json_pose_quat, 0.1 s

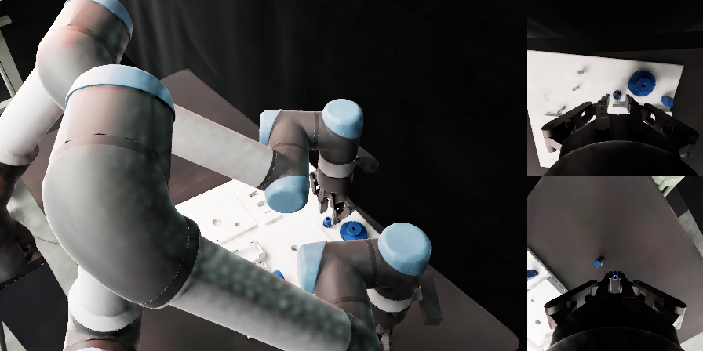R 456 -430 57, 0 -1 -100, -68 -73 1, 11. L 609 -168 54, 0 -1 -100, -9 -100 1, 34. Camera 15 -612 967, 45 51 -74, 75 -66 0
{"right": {"position": [0.456, -0.430, 0.057], "rotation": [0.005, 0.930, -0.367, 0.001], "gripper": 0.011}, "left": {"position": [0.609, -0.168, 0.054], "rotation": [0.003, 0.999, -0.046, 0.000], "gripper": 0.034}}

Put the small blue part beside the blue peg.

{"right": {"position": [0.456, -0.430, 0.047], "rotation": [0.005, 0.930, -0.367, 0.000], "gripper": 0.000}, "left": {"position": [0.609, -0.168, 0.044], "rotation": [0.003, 0.999, -0.047, -0.001]}}
